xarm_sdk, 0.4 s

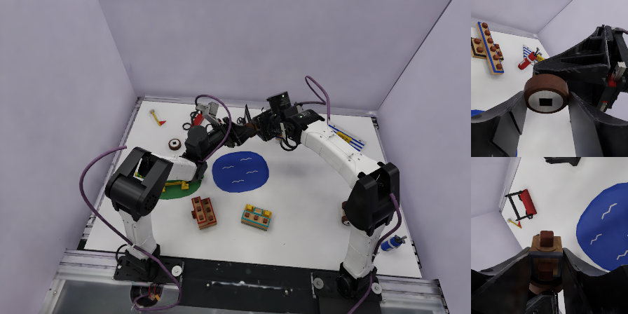R 452 -1 215, 66 25 -71, -55 -47 -68, 31. L 430 32 216, 70 -71 10, -54 -44 72, 51. Camera -135 50 882, 56 2 -83, 7 -100 3
right.set_servo_cartesian([452.0, -1.3, 215.2, -135.9, -10.3, -59.2])
right.set_gripper_position(291)
left.set_servo_cartesian([429.9, 32.0, 216.0, 82.4, -43.2, 50.1])
left.set_gripper_position(479)

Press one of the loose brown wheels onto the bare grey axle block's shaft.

right.set_servo_cartesian([452.1, -1.4, 217.2, -135.9, -10.4, -59.3])
right.set_gripper_position(0)
left.set_servo_cartesian([429.3, 32.5, 215.8, 82.0, -43.5, 49.8])
left.set_gripper_position(102)
